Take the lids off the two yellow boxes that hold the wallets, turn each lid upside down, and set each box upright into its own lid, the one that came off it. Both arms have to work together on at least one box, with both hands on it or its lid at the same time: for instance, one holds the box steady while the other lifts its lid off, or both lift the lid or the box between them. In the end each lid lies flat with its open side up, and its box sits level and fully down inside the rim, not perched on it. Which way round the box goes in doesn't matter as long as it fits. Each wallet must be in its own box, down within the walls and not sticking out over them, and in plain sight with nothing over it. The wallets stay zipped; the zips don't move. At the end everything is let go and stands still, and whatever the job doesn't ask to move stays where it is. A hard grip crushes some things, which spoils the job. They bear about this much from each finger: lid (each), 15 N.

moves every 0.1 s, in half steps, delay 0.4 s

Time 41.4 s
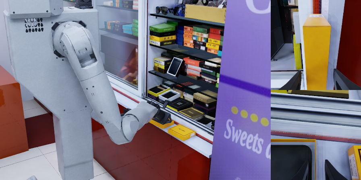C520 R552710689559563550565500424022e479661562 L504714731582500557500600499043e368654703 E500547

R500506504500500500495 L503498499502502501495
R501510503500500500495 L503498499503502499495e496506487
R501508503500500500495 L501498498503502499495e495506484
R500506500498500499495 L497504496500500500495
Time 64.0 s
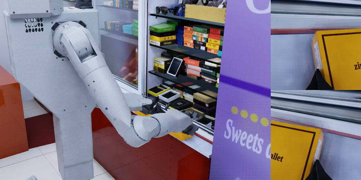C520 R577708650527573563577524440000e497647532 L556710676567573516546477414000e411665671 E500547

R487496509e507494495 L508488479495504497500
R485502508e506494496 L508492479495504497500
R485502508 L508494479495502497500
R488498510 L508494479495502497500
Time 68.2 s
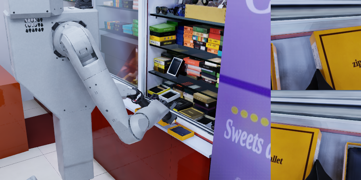C520 R553710684532573560571524433000e490656554 L533711710568573507536475410000e388658702 E500547

R499506493 L491504509
R504504482 L481502520
R513504475 L478498531
R514492476 L482486531
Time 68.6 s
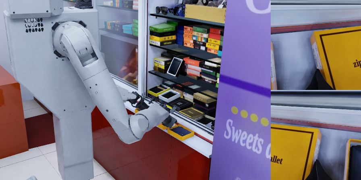C520 R554715684532572561571524433000e489656555 L533717711569572507536474410000e389658702 E500547

R518482478496504498500 L487476530505496503500
R522470478496506496500 L490464529508496502500
R521466479496506496500 L491456527506496501500
R521472479496506496500 L491462527505496503500
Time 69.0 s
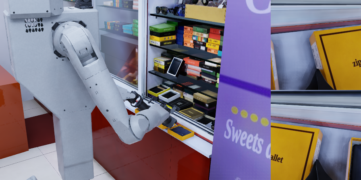C520 R552714684529571564572528436000e490656553 L532715711570572503533472410000e387657703 E500547

R521482479495504497500 L489474526505496503500
R520498479493504496500 L489490530507496504500
R520504479493504496500 L489500526507496504500
R522508478494506495500 L491506527507496504500
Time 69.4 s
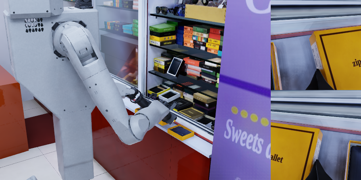C520 R552707684529571564572528436000e490655552 L532708710570571503533471410000e386657704 E500547

R524508479494506495500 L491504527507496504500
R523508480494506495500 L491504527505496503500
R521508479496506496500 L490506529505496503500
R520506483496504496500 L493504523505496503500
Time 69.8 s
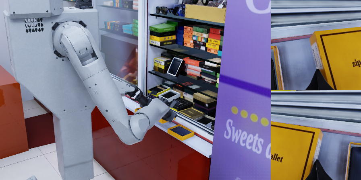C520 R552704684528571564572529436000e490655551 L532705711570571503533472410000e385656705 E500547

R512508486 L494504517
R511502492 L496502512
R506500496 L498502508
L498502504
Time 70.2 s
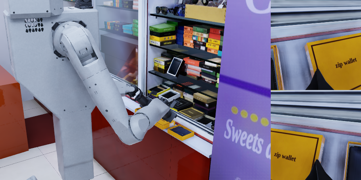C520 R552705683529572563571528436000e490655551 L532705711570572503533472410000e385656705 E500547

hold
hold
hold
hold
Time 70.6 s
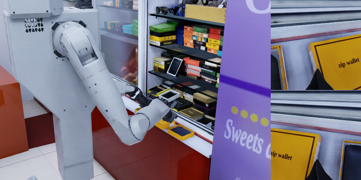C520 R553705682530572562571526435000e490655551 L531705712569572504534473410000e385656705 E500547

R503496495 L493500496511502501500
R505490489499502497500 L485500490520504501500
R512484472499504493500 L472498475539510502500
R513480464498506490500 L466500461554514505500
R520486447496506489524 L463498448561516504500
R521490441497506487524 L464496446564516503500
R524496434496506487518 L471494445565516504540
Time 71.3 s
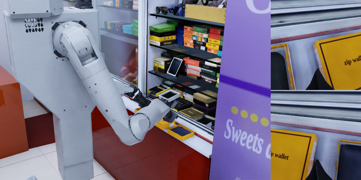C520 R554704680532572561571524434000e490655549 L529705713568572513533485407000e383656706 E500547

R526502430495506488500 L476496445564514505540
R526504430496506489500 L491502451564514505535
R529502429497506487500 L510504458565516504515e523522462
R525504432496506487500 L524514470565516504500e532526454
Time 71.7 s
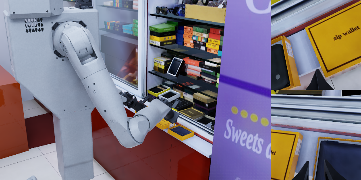C520 R558701670541570559570517431021e490654541 L521706703568563537523529407004e380655706 E500547

R523504436496508487500 L525524468563514505500
R517502448496506489500 L521536463563514507500
R513502455496506489500 L525528472564514505500e540518460
R511500470497504492500 L530520484564514503500e536518455
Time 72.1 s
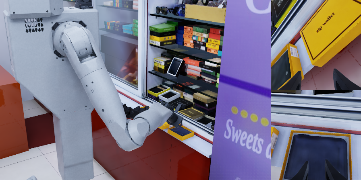C520 R564701657549568555568509428022e489651531 L519706695571542556512571431043e382657703 E500547

R506500479500502496500 L521524481561512504500
R502500492 L511524479542510505500
L512512490528506503500
L512498499513502500500e500508473
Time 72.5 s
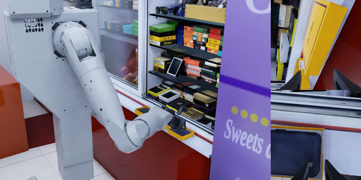C520 R568701647557565550565501424022e488649525 L522712689577516562503596471043e389660696 E500547

L512494504e494508477
L501502494
L495510479
L499504488
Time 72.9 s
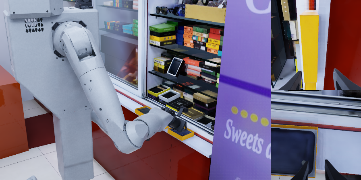C520 R569701645559564550565500424022e488649523 L524716686580501559499600499043e394662692 E500547

L503500495
hold
hold
R508506506 L506496501
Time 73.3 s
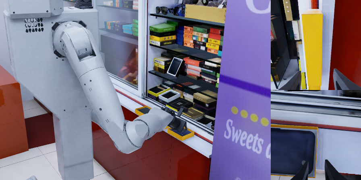C520 R569701645559564550565500424022e488649523 L524716687580500560499600501043e393663690 E500547

R517512515500502500500 L513494504498502499500
R529520528500506500500 L524488510
R534520535500508500500 L529488514e502506479
R525514530 L523492512e494510468
R517516524 L513500504
R515520514500502500500 L510512494
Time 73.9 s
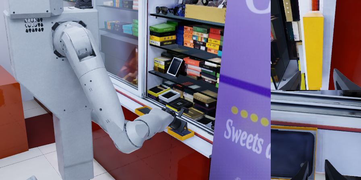C520 R571703646559564549564500423022e488649525 L526715687581500559499600500043e394663690 E500547

R513522511 L513506506
R507512513 L512500508e494508472
R502510510 L513494511e491510464
R502512505 L507500499
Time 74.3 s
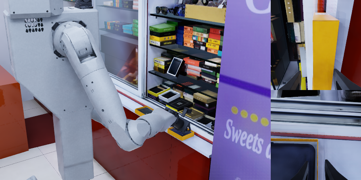C520 R576706651561563547561500421022e490652532 L531713690580500560500600499043e395664687 E500547

R501516503 L502512487
R498512504500500500495 L500508496
R498508504500500500495 Le491506478
R501506503500500500495 L500500500502502501495e488506471
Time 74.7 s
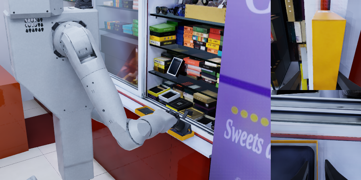C520 R578709652562563547560500420022e490652535 L534712693580499560501600500043e396664683 E500547

R499512502500500500495 L496504494500502500495
R500500500500500500495 L500500500500500500495 B500500500
R500500500500500500495 L500500500500500500495
R500500500500500500495 L501502498500500500495
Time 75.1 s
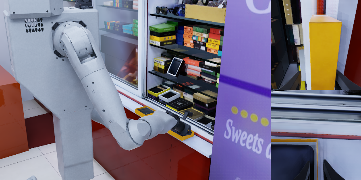C520 R578711652562563547560500420018e490652536 L534713692581500559500600500042e395665681 E500547

L499504497500500500495
L498502499500500500495
L498500499500500500495
L500500500500500500495
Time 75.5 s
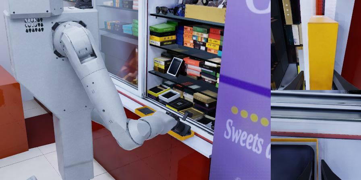C520 R578711652562563547560500420011e490653536 L534713691581500559500600499035e395665680 E500547

L499500502502500501495
hold
hold
hold
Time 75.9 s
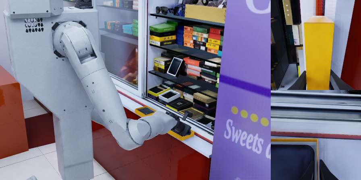C520 R578711652562563547560500420008e490653536 L534713691581500559500600499027e395665680 E500547

hold
R500506500
R500510500
R499510502499500502495
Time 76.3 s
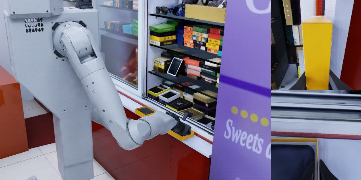C520 R578711652562563547560500420008e490653536 L534713691581500558500600499026e395665680 E500547

R499510502497500501495
R499504502
R497506501
R496506500
R496506500
R497504501
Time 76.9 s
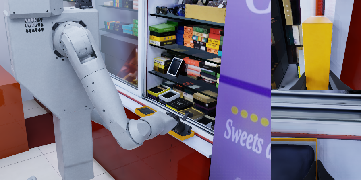C520 R578712652562563547560500420002e490653536 L534713691581500558500600499026e395665680 E500547

hold
R497504501
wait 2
L500490500500502500500
L500480500
L500460500495510497500
L500444500490516493500e460494527
L498436504484520487500e453494523
L492442503476518486500
L493460492471518486500
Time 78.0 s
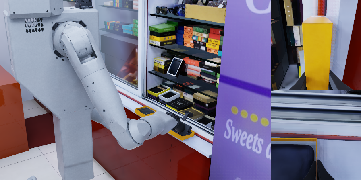C520 R578712653562563547560500420002e490653537 L534711690582501557500600498026e393665682 E500547

L495472497470514485500
L497486501442506473500
L498494499416502462500
L496502489402500455500
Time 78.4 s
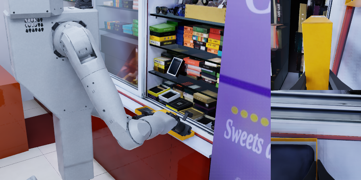C520 R578712653562563547560500420002e490653537 L534699690589500545508599485026e386663687 E500547

L498504477396502452500
L497504483395500454500
L499502488395500454500
L499498493402498455500
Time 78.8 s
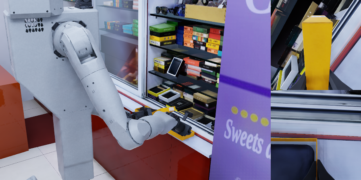C520 R578712653562563547560500420002e490653537 L534696694591500542526578443026e381664682 E500547

L499498493440498472500e499504444
L500496491444498474500e502504447
L499498493453500478500
L499498497444498474500
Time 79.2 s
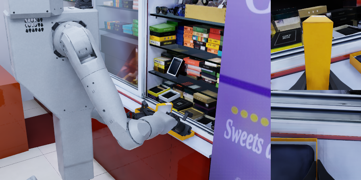C520 R578712653562563547560500420002e490653537 L534697691591501541540506409026e379666669 E500547

L501496498454498477500
L498498504444496474500
L501498498451498478500
L499500497430498470500
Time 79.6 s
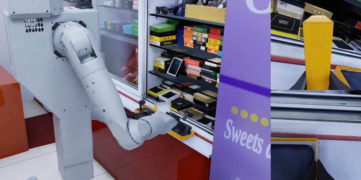C520 R578712653562563547560500420001e490653537 L534697690592501540537463415026e380667660 E500547

L499498497407498458500
L498506499420492462500e515496434
L498512495441488470500e521496441
Re501500498 L501514489472492488500e510500480
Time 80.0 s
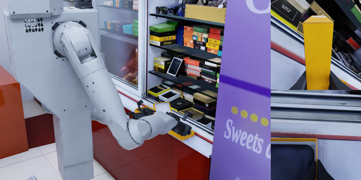C520 R578712653562563547560500420001e490653537 L534697690591500540529428436026e381667654 E500547

L503526490482490491500
Re501500498 L496518507489490495500e508502511
Re501500498 L498512508494494499500e499504529
L504510500491494491500
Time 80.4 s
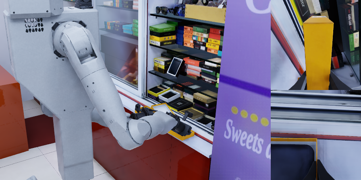C520 R578712653562563547560500420001e490653537 L534697691589500545512404476026e383666645 E500547

Re501500498 L501512512490492493500e511502510
Re499500497 L502512505494494499500e504502524
L504516493490494493500
Re499500497 L499516511490492493500e513502506
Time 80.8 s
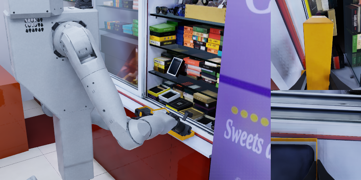C520 R578712653562563547560500420001e490653537 L533702689588500548510402483026e384666646 E500547

L498536508484486492500
Re499500497 L503518495490494493500e516502504
L503532499488490496500
Re499500497 L504512500496494496500e513502513
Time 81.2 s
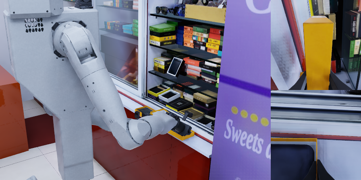C520 R578712653562563546560499420001e490653537 L533705690585500553506401491026e385667648 E500547

L500528509493490496500
L501524503497494496500
L501526503
L502512496498498499519
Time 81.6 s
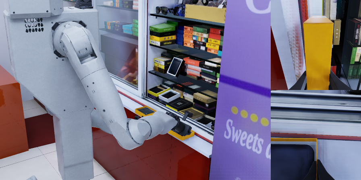C520 R578712653562563546560499420001e490653537 L533710689582501557502400498026e389667647 E500547

L504500500498500499518e504502511
L503498499498500499511e501502512
L503496504
L498500508
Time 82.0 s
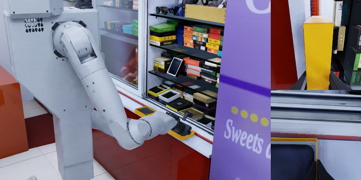C520 R578712653562563546560499420001e490653537 L532715691579501561501400500029e391667647 E500547

L499500506
L488500492
Re499500497 L489500490e487502512
L482498487
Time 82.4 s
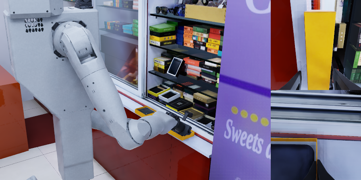C520 R578712653562563546560499420001e490653537 L533715689580501560500400501042e392667648 E500547

Re499500497 L487502491e484502519
L478504487
Re499500497 L484502492e483500516
L482498487
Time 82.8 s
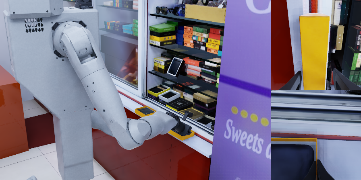C520 R578712653562563546560500420001e490653537 L532714688580500560499400501042e391667649 E500547

Re499500497 L487500489e487500513
L484502487
Re499500497 L488502492e490500515
L487500491
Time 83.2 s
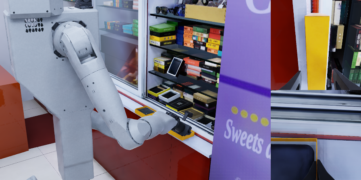C520 R578712653562563546560500420001e490653537 L529714687580500561500400501042e387667651 E500547

L488500492
Re498500499 L492498494e493500505
L490500493
L489502495
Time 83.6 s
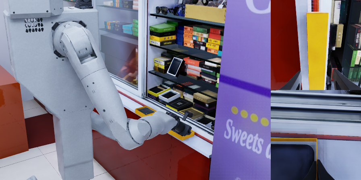C520 R578712653562563546560500420001e490653537 L527715684580501560500400501042e385667653 E500547

Re498500499 L492500494e495500506
L491502491
L489500490
Re498500499 L492500494e493500505
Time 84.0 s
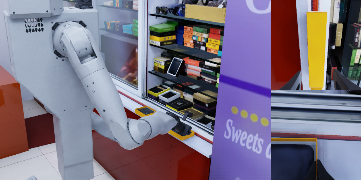C520 R578712653562563546560500420001e490653537 L525714683580500561500400501042e383667654 E500547

L490502493
L492502498
hold
hold
